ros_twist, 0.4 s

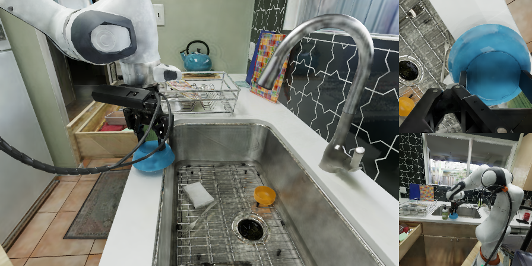R 483 -83 69, 2 -4 -100, -15 99 -4, 65. Camera 147 -477 369, 72 51 -46, 59 -81 2

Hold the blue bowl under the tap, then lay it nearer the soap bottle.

twist: {linear: {x: 0.002, y: 0.017, z: -0.030}, angular: {x: -0.01, y: 0.00, z: 0.00}}
gripper: {position: 0.025}
